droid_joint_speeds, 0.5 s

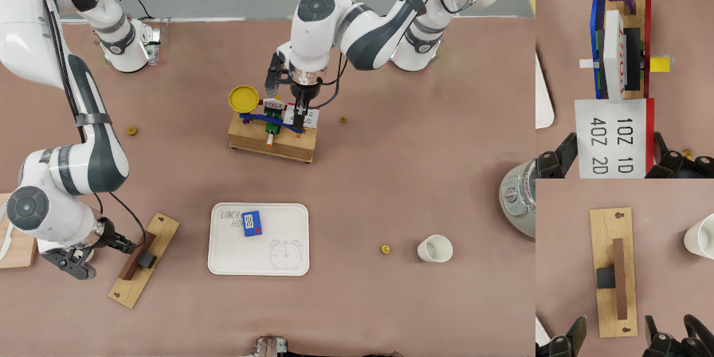R joints 15 38 -6 -76 5 114 36, 719 -381 181, -1 1 -100, -43 -90 0, 60. L joints -38 5 -14 -122 7 132 46, 372 95 215, 10 -2 -99, -98 19 -10, 74. Camera 852 20 1050, -33 -2 -94, -1 100 -2

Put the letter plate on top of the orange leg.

[0.00, 0.00, 0.00, 0.00, 0.00, 0.00, 0.00, 0.28, -0.01, -0.01, 0.01, -0.02, 0.00, 0.03, -0.01, 0.60]
